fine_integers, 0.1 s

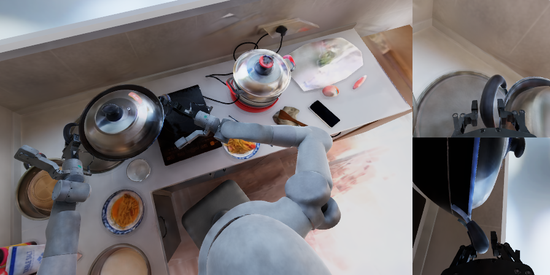R 566 -92 234, 91 42 -7, 0 18 98, 21. L 673 296 218, 90 -7 -43, 13 -90 42, 30. Camera 176 13 931, 25 -19 -95, -61 -79 0
56566,-9240,23389,8683,16275,13623,2117,67262,29613,21846,23826,4894,14776,3040

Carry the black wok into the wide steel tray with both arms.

57484,-8026,24470,8548,15982,13703,0,68651,31033,22878,23576,4934,15115,0
